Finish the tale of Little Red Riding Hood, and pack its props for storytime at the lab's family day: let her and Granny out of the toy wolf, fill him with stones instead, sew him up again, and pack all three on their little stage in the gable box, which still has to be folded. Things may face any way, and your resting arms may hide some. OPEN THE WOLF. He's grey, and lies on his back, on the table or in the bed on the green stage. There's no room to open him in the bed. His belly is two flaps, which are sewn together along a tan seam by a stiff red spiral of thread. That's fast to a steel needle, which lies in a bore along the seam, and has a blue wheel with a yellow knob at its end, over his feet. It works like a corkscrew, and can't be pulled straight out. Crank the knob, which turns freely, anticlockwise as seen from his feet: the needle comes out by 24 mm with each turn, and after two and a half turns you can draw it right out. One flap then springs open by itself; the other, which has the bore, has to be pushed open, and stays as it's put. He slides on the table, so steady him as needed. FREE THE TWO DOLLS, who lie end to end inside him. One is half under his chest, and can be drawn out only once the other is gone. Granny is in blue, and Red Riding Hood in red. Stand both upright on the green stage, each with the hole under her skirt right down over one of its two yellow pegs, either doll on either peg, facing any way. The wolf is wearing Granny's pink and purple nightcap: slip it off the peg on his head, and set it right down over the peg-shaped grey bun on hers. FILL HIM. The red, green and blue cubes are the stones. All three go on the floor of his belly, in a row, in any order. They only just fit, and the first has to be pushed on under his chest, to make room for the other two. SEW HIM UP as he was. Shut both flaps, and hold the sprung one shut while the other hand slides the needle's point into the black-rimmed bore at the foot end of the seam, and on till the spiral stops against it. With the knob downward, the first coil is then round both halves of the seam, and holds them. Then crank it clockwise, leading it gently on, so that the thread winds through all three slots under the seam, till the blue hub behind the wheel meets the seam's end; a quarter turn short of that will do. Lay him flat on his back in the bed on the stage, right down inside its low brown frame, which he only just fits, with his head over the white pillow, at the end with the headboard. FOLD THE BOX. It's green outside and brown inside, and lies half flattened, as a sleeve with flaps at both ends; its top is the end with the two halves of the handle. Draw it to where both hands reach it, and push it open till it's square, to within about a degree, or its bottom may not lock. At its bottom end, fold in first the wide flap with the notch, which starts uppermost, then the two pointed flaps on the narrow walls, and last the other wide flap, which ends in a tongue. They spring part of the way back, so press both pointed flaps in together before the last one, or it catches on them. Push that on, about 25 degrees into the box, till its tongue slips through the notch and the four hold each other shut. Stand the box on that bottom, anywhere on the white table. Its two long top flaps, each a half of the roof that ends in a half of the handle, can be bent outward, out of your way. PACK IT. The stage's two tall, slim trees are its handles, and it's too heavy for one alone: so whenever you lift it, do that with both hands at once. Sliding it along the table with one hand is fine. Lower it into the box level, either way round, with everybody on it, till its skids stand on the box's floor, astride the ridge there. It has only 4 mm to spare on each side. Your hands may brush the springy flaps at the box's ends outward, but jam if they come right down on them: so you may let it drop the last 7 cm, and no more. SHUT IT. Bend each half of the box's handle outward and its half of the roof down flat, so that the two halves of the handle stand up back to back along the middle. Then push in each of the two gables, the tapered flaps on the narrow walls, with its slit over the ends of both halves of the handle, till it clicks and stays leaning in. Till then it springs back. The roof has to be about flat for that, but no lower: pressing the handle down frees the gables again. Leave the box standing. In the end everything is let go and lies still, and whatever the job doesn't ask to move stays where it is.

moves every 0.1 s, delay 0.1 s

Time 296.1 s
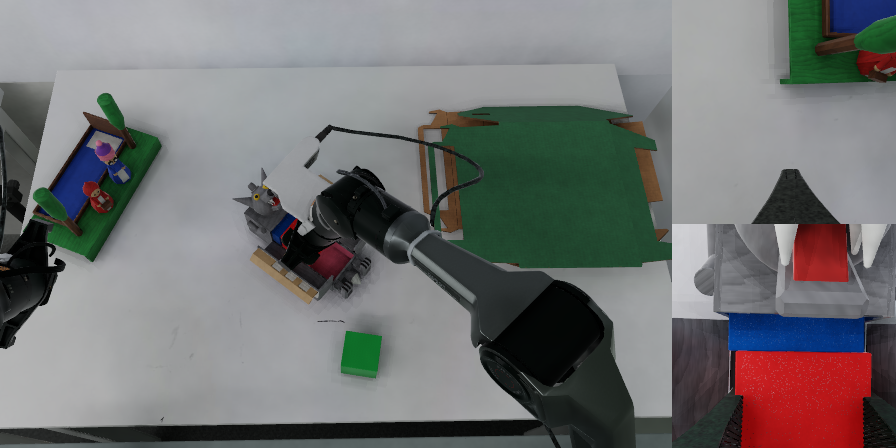C565 R490705343469593521560502580047 L413678319490588547533458585000

R493497504
R493498504
R496498502
R498498501
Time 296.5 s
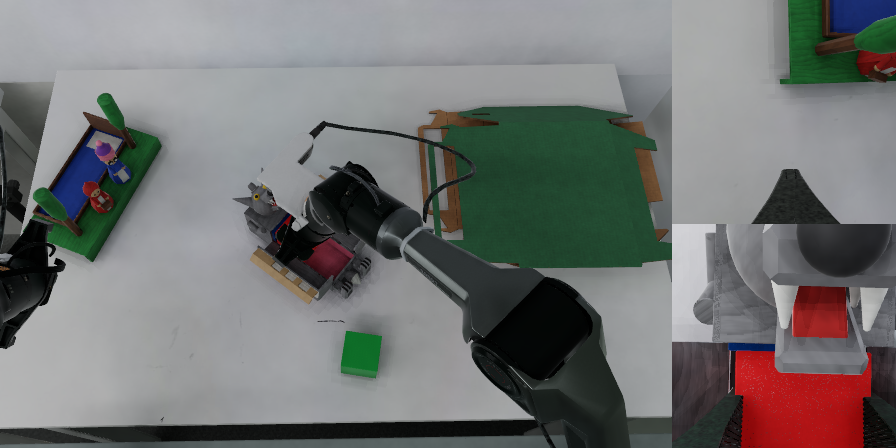C565 R488705344469593521560502580047 L413678319490588547533458585000

R499497500
R499497500
R499497500
R499497500
R499497500
R499497500
R499497500
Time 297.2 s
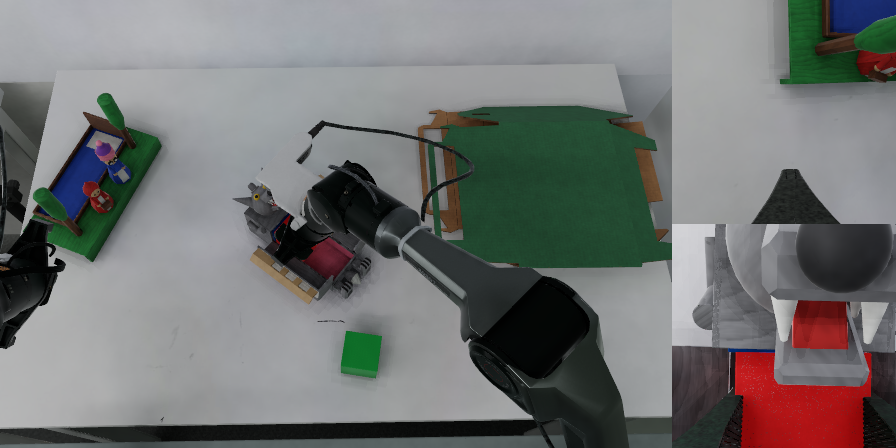C565 R488705344470593521560502580047 L413678319490588547533458585000

R500497500
R500498500
R500498500
R500498500
R500498500
R500498500
R500498500
R500498500
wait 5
R500499500500500501514
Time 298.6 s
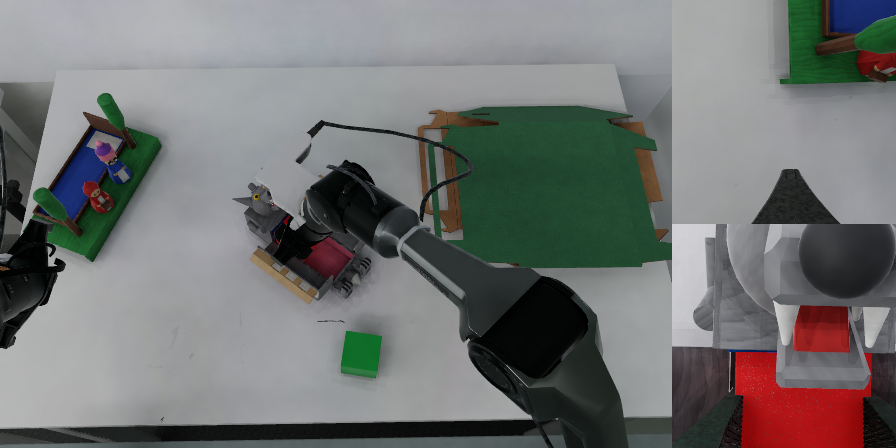C565 R487705344470593521560501580047 L413678319490588547533458585000

R500499500500500501514
R500499500500500501512
hold
hold
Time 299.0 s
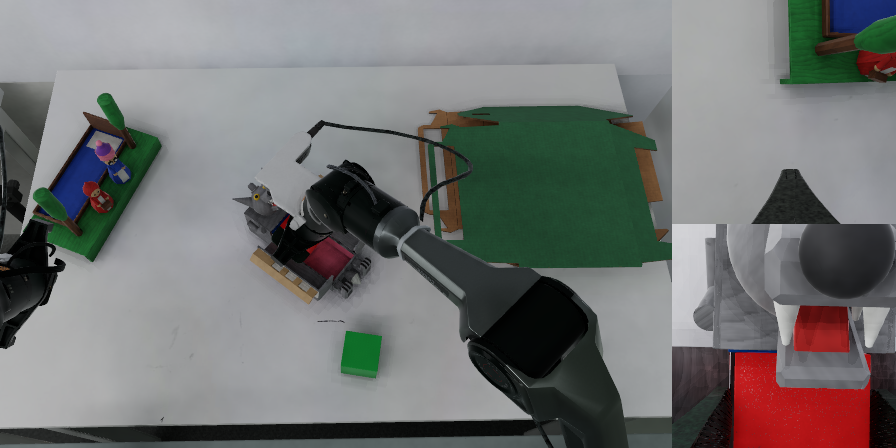C565 R487705344470593521560501580060 L413678319490588547533458585000

hold
hold
hold
hold
hold
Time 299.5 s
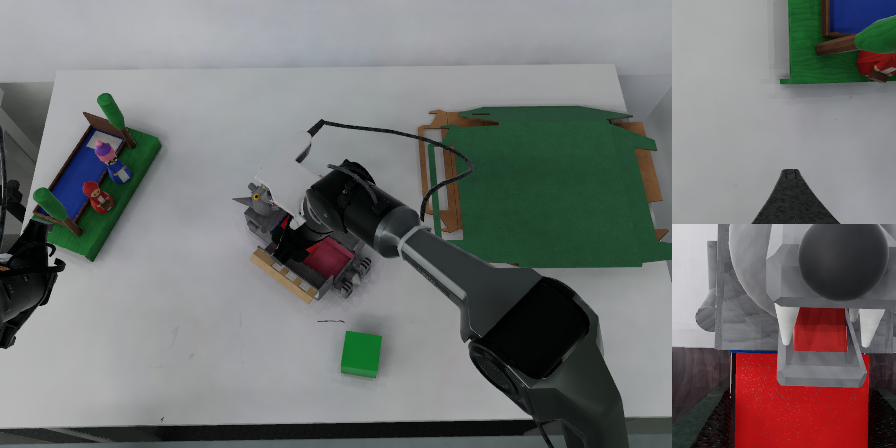C565 R487704344470593521560501580060 L413678319490588547533458585000

hold
hold
hold
hold
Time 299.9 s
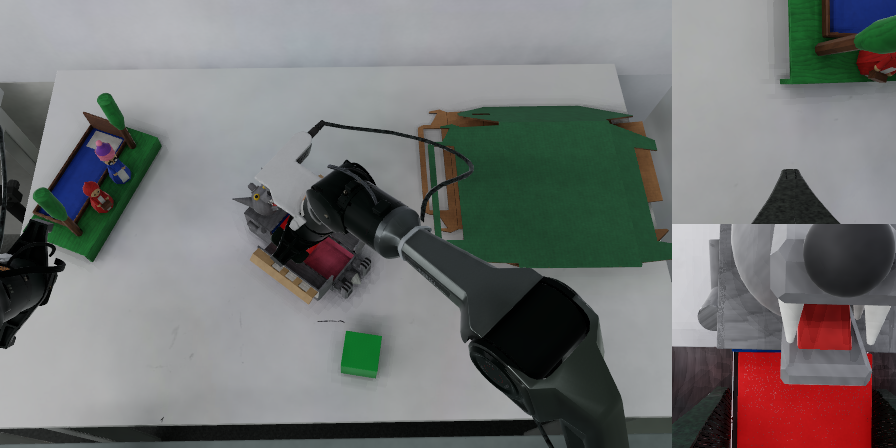C565 R487705344469593521560502580060 L413678319490588547533458585000

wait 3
R503490497
R506481495
R510467492
R513459490
